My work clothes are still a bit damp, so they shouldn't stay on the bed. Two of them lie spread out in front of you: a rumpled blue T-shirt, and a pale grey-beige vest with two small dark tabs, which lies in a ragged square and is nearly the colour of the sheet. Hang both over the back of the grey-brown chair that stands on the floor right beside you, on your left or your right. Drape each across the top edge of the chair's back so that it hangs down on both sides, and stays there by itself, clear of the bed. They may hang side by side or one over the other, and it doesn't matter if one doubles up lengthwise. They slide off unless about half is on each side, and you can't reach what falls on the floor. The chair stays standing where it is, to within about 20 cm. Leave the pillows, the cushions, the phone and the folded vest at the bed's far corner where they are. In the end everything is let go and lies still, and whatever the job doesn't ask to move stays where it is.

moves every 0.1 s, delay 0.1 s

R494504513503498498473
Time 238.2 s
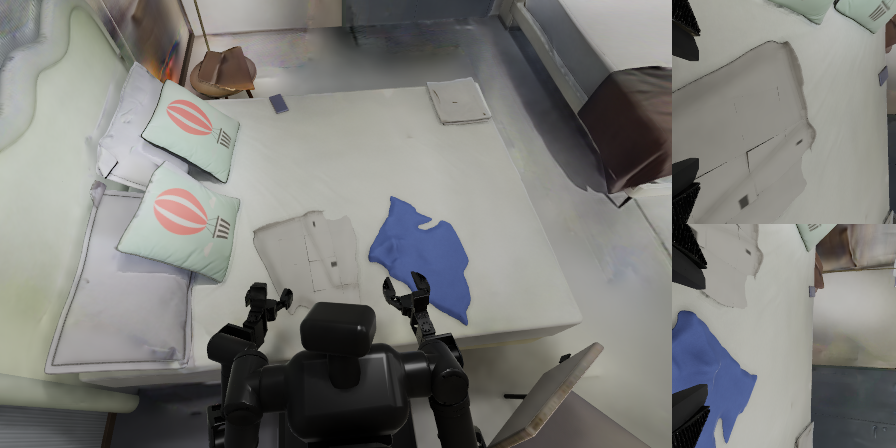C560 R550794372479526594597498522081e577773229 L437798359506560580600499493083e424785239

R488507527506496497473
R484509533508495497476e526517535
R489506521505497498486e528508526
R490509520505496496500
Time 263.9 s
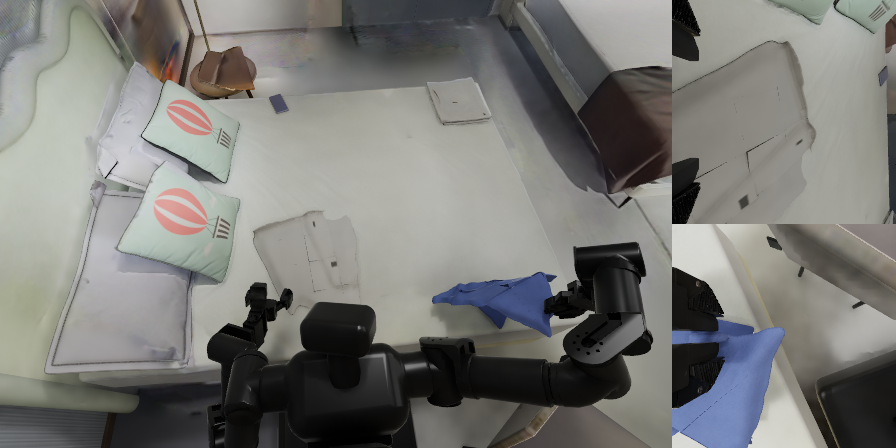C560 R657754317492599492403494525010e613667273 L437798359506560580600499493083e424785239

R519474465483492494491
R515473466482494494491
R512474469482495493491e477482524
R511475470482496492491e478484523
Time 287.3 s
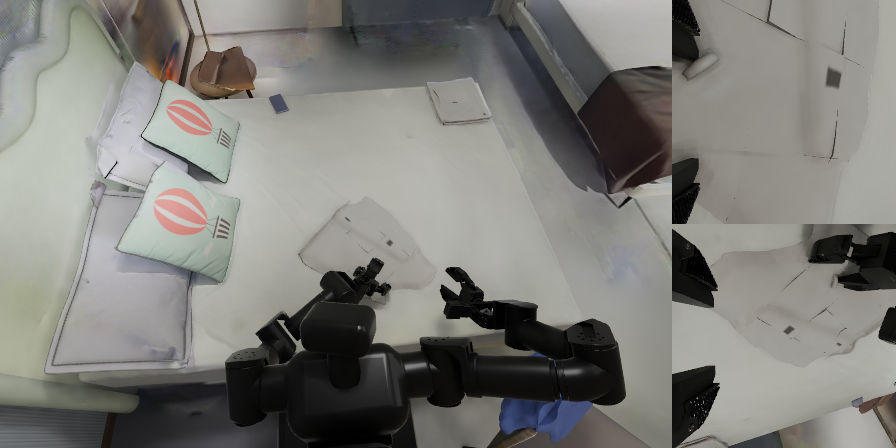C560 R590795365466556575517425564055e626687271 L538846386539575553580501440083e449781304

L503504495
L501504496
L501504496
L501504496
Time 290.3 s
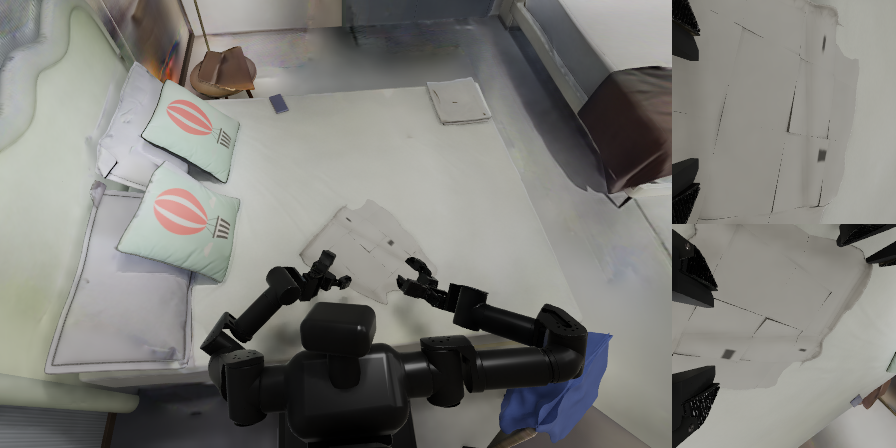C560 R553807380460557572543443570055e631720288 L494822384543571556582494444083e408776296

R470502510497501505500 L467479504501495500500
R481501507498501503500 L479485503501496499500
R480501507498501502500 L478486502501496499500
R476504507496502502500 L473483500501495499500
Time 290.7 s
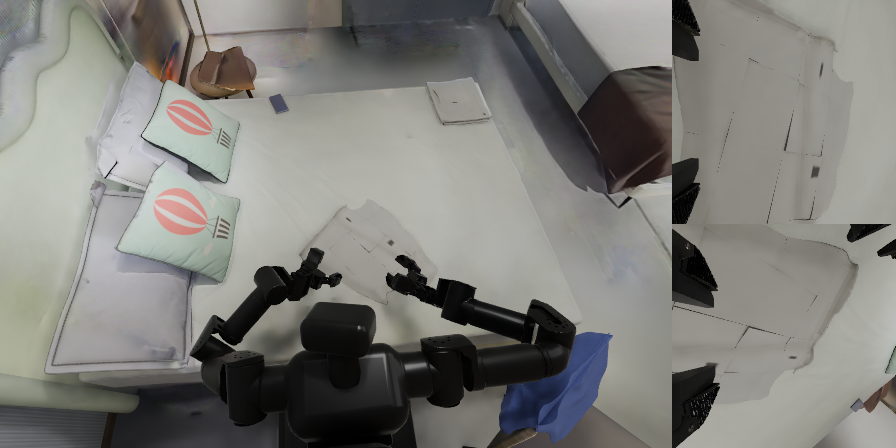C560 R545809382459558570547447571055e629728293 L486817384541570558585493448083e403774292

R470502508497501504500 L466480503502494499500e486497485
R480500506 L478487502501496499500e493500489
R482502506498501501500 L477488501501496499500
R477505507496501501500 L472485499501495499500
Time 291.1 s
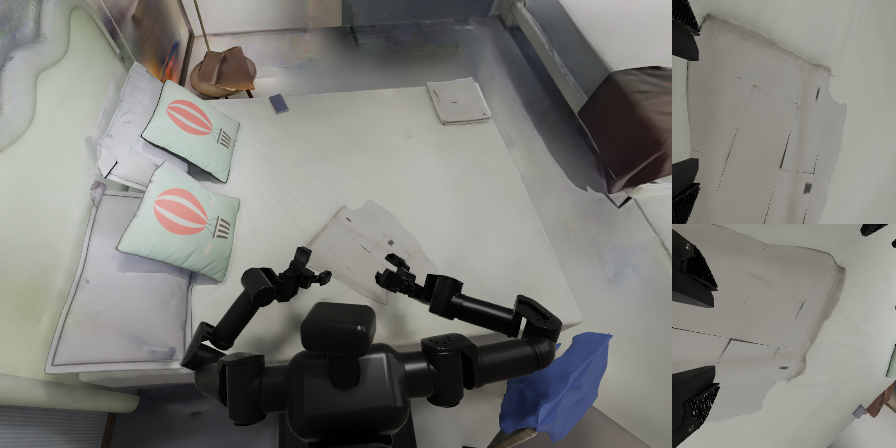C560 R535811384459560568550452572055e625737298 L476811384539569561588493453083e398773287

R470503508496501502500e484531516 L464482501502493500500
R483502506e489522509 L477487501501495499500
R482504504497500501500 L477488500501496499500
R478509504495501501500 L471485499501495499500
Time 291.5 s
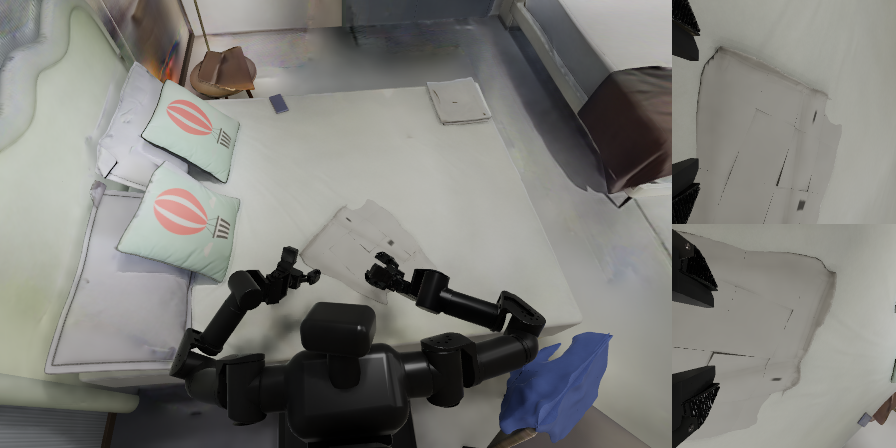C560 R526813386458563565551456574055e620746304 L465806383535568564591492459083e392769282

R471508506495501501500 L464483500502493499500
R483505506 L477488500502495499500
R483506505498500500500 L477490498502496500500
R479511504496500499500 L471487497502495499500
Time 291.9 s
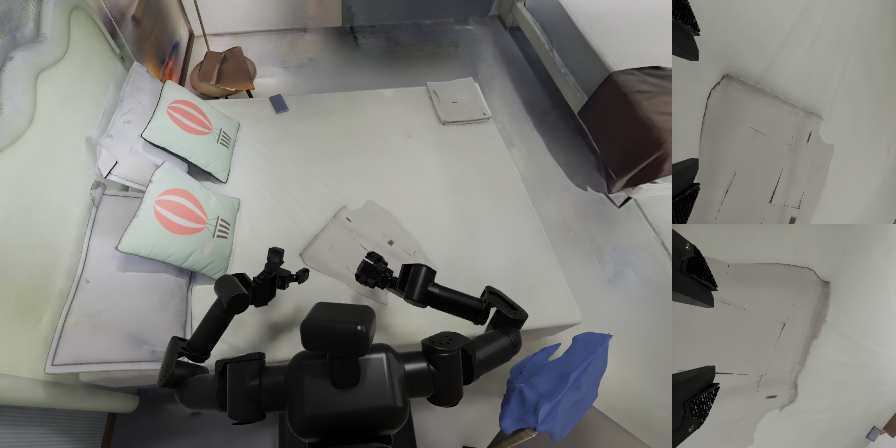C560 R517815388459566562552461576055e612754310 L454801381531567567593492465083e387765276

R473513503495500500500 L464484499502493499500e488491479
R484508504 L476489499501495500500e495497487
R484510503497500499500 L476490498501496500500
R479514504495500498500 L470488496502495500500
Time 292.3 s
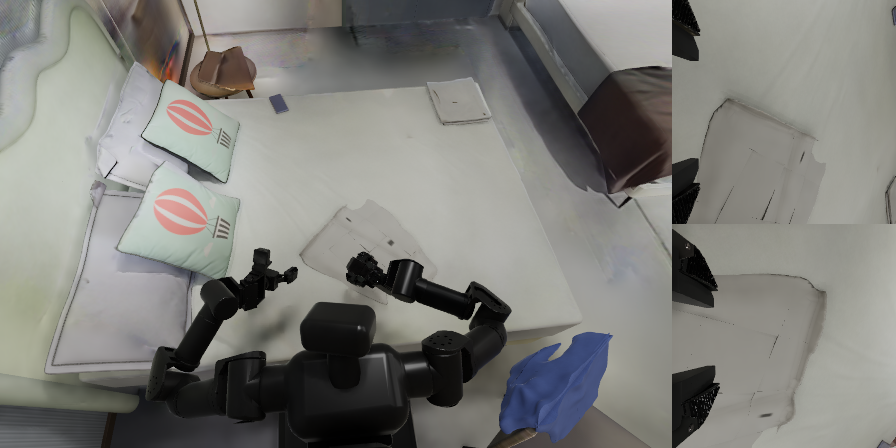C560 R508820388459570559552464578055e603759316 L443796380527566570595491471083e383762269

R473515503495500498500e468518515 L463485497503493500500
R485510504497500498500e479513508 L476491497501496500500
R485511502497500499500 L476491497502496500500
R481515504496500498500 L470488495503495500500
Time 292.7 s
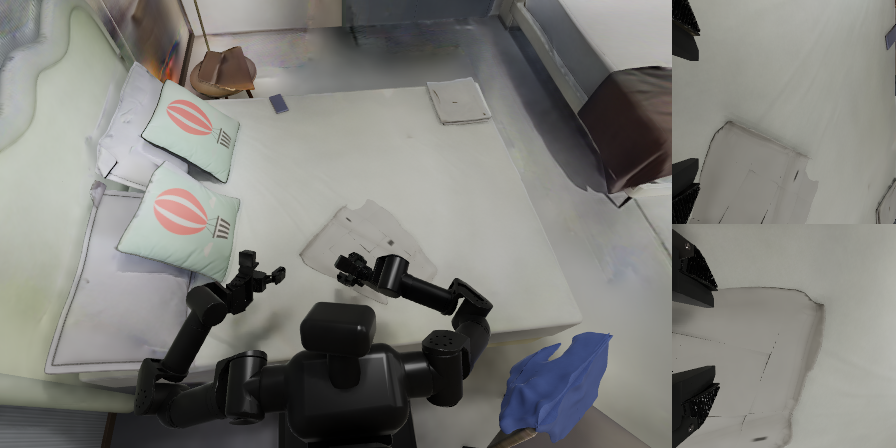C560 R500824389461574555551467580055e593764321 L432792378523564573597491477083e380758261

R474516502495499497500 L464486494503494501500
R485511503497500498500 L475490496502496501500
R485511503497500498500 L476490494502496501500
R481515503496499496500 L471487491503495501500
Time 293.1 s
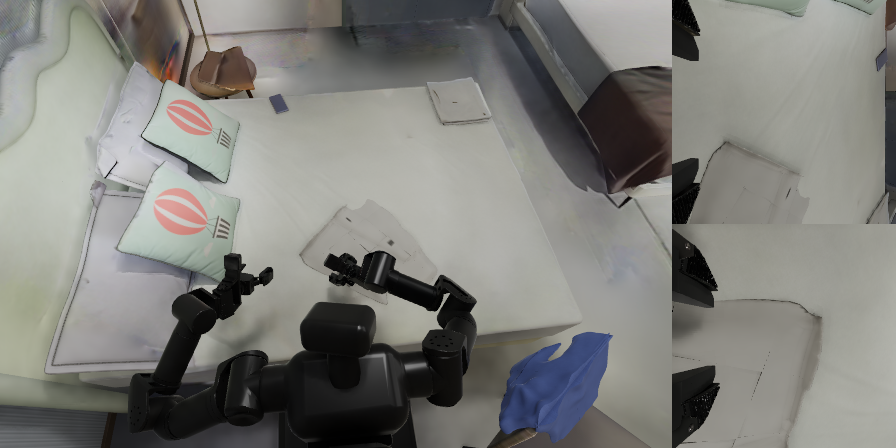C560 R490830390463579550549471582055e581767325 L420787374517562577598493484083e381756252

R475515501495499497500 L467485491503495501500
R486512502497500497500 L476490493502496501500
R489510502498500497500 L480491494502496502500e507506487
R489509501498500497500 L483492492502497502500
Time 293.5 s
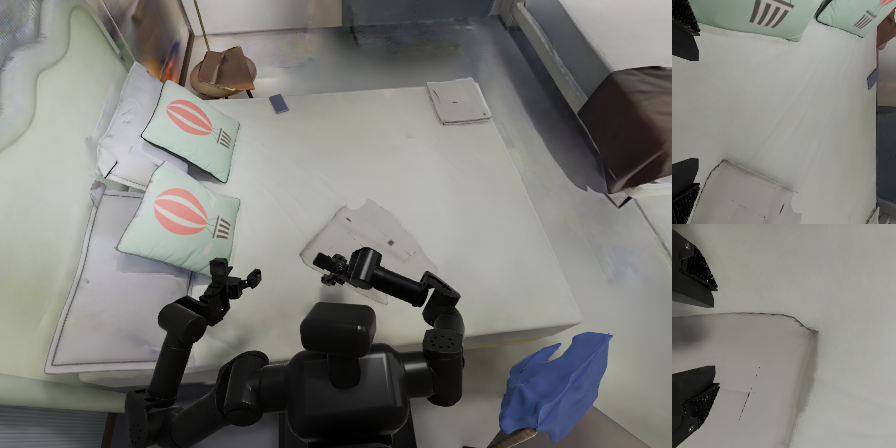C560 R484834391466582546547472584055e573767328 L412784371513560579599494488083e383757246

R488508500497499498500 L483491493503497501500
R492508501498499498500 L486493494502498501500
R494506501499500498500 L488494495501498501500
R494505499 L490494497502498501500
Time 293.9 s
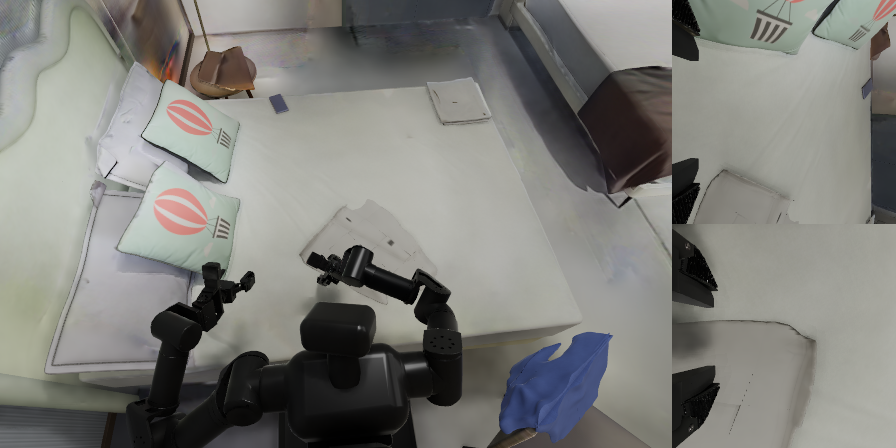C560 R479837390468584544546473585055e567767330 L407781368510559580599496491083e385759242

R495504500499500499500e494493508 L492496497
R496504501e495491509 L493497497
R497502503500500498500 L493496498501498501500
R496503500 L493496498
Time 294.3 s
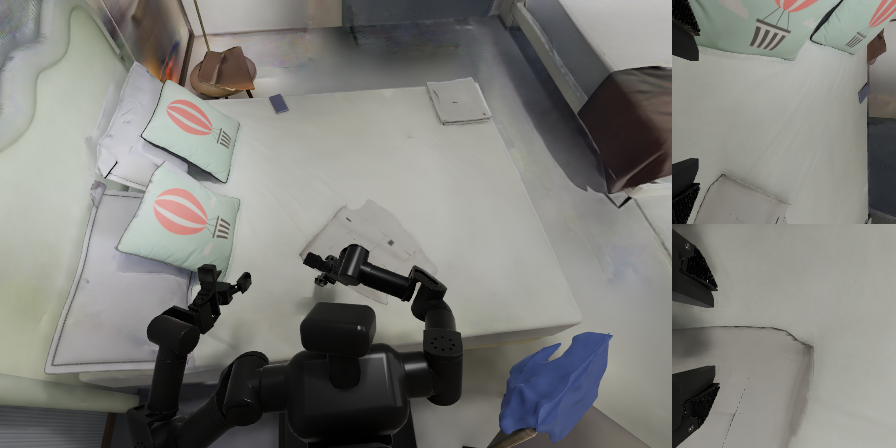C560 R477838391469585543546474585055e564765332 L404780367509557581600497492083e386759241

R496503500499500499500 L494497497
R499503500 L495497498
L497498500
hold
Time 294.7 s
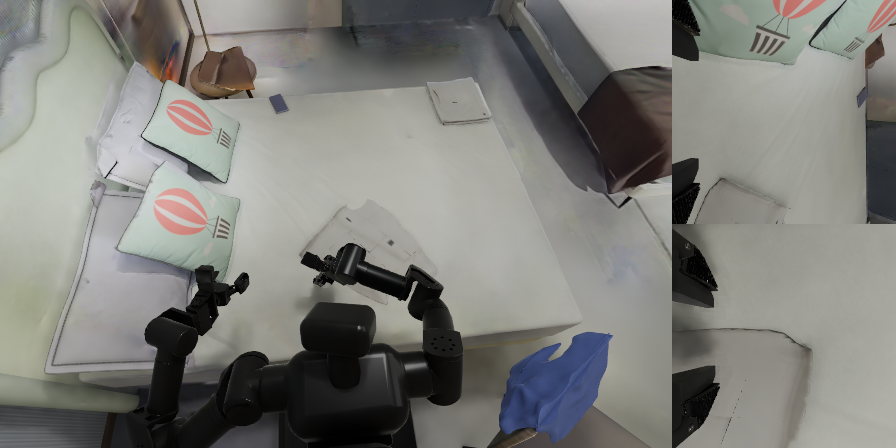C560 R476839391470585542546474585055e563765333 L403779366508557582600497492083e386759240

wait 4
R501503500500497500500
R501506500500495500500
R503506502500495500500
R502506501
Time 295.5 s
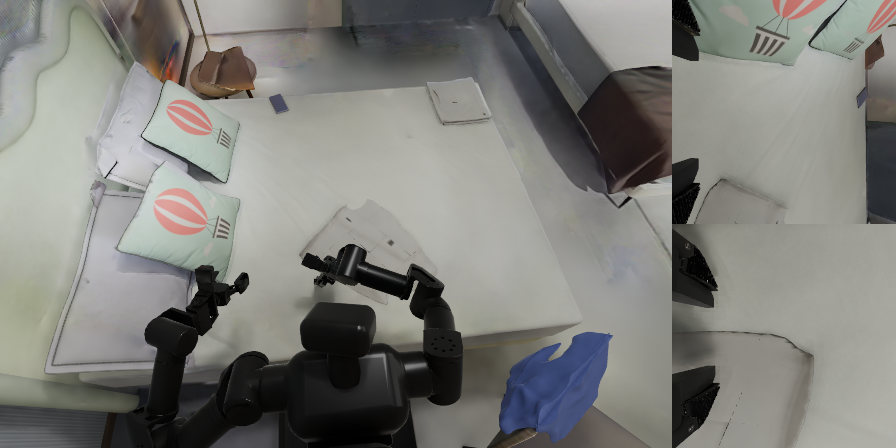C560 R476841390467586540540475588055e564764333 L403779366508557582600497493083e386759240

R504506502
R503507501
R503508501
R502509500
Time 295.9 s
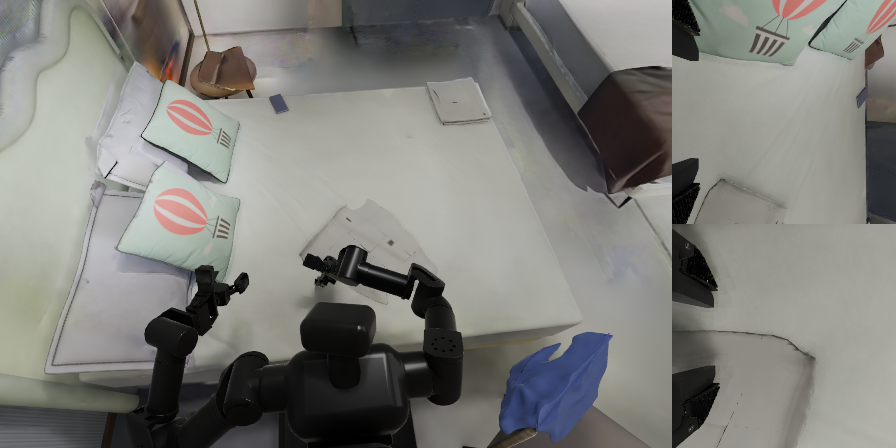C560 R476843391467585540540474588055e565763334 L403779366508557582600497493083e386759240

R502508499
R501507499
R500507499
R500507499
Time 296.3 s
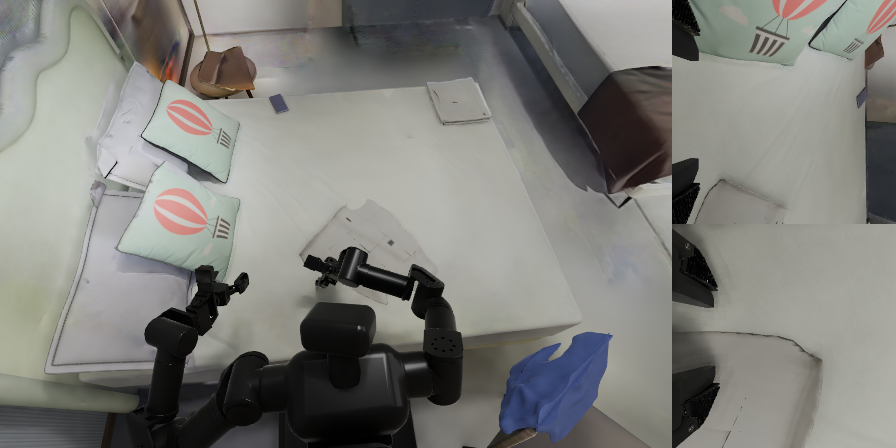C560 R477846391467585540540474588055e564764333 L403779366508557582600497493083e386759240

R500508499
R500508499
R500500500
R500500500500500500500
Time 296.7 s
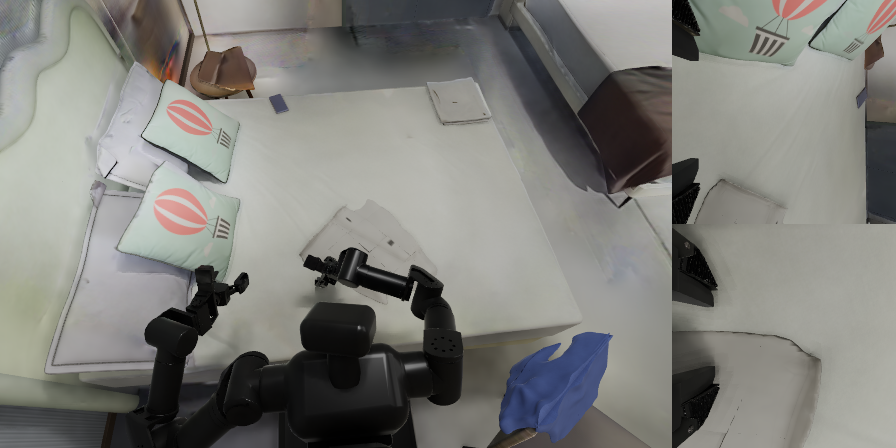C560 R476846392467585541540474588056e564764333 L403779366508557582600497493083e386759240

hold
hold
R501500500500500500489
R501498500500500500489
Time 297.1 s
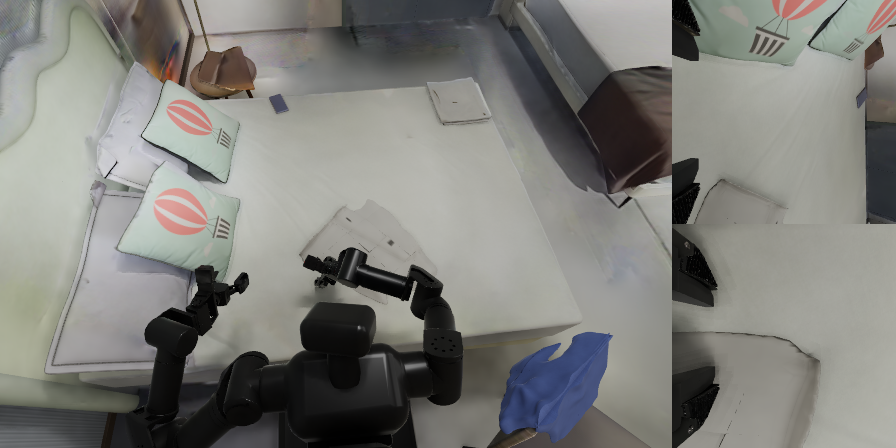C560 R476846392466585541540474588054e564764333 L403779366508557582600497493083e386759240

R501498500500500500460
R501499500500500500460
R501500500500500500461
R500501498499500500477
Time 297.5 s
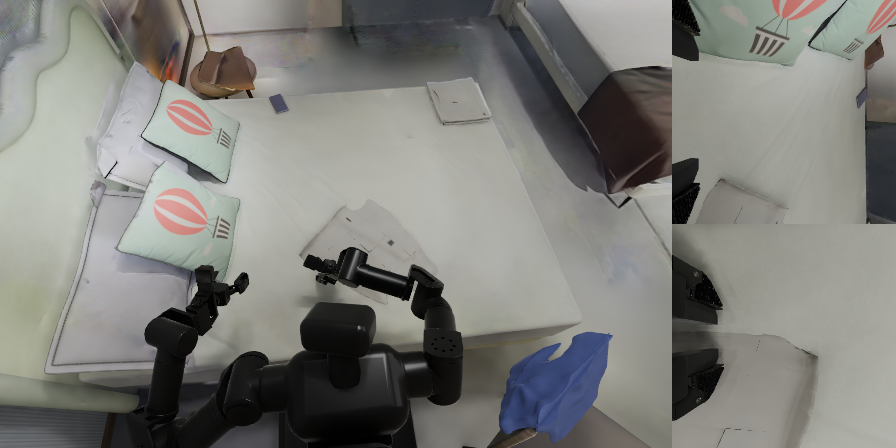C560 R476845392466584542540473588011e564764333 L403779366508557582600497493083e386759240

R501502497499500500490
R501502498499500500492
R501502498499500500492
R501502498499500500492
R501502498
R501501499
R501501499
R501501499
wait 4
R502478502497501503492
